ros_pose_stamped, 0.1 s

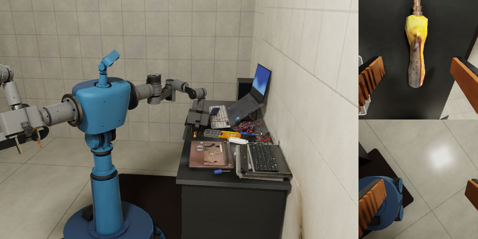R 263 -492 321, 38 -1 -93, -2 -100 0, 68. L 209 605 39, -22 6 -97, -79 -59 14, 58. Base. Head 35 52. Camera 1411 -944 834, -62 71 -34, 75 66 0
right_pose: {position: {x: 0.2628, y: -0.4917, z: 0.3212}, orientation: {x: 0.981, y: -0.008, z: 0.192, w: 0.004}}
right_gripper: {position: 0.0680}
left_pose: {position: {x: 0.2094, y: 0.6046, z: 0.0386}, orientation: {x: 0.885, y: -0.451, z: -0.114, w: 0.021}}
left_gripper: {position: 0.0577}
base: {forward: 0.0000, left: 0.0000, turn_left: 0.000}
head: {pan: 0.620, tilt: 0.901}

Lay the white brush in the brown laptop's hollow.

left_pose: {position: {x: 0.2093, y: 0.6046, z: 0.0496}, orientation: {x: 0.886, y: -0.451, z: -0.110, w: 0.023}}
base: {forward: -0.0001, left: 0.0000, turn_left: 0.000}
head: {pan: 0.619, tilt: 0.899}
